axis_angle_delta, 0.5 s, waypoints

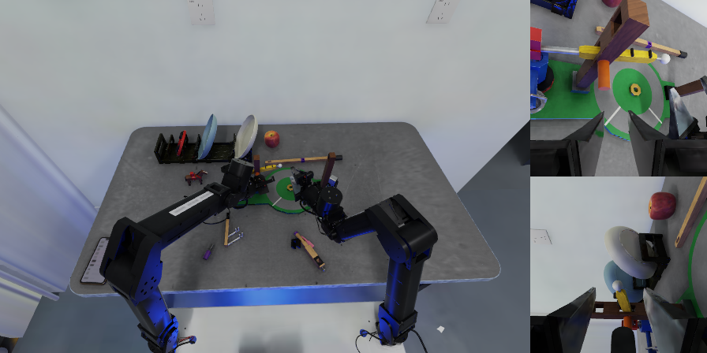R 458 -73 147, 87 48 -2, 1 -4 -100, 48. L 415 43 141, 62 -40 -68, -3 -87 49, 23. Camera -106 49 832, 63 -3 -78, -4 -100 1

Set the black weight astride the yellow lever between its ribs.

right position: -0.1 -5.1 2.1; rotation: -0.22 0.37 0.90 0.5; gripper: 4.8
left position: -2.8 -1.7 -1.6; rotation: -0.01 0.79 -0.61 16.7; gripper: 2.4
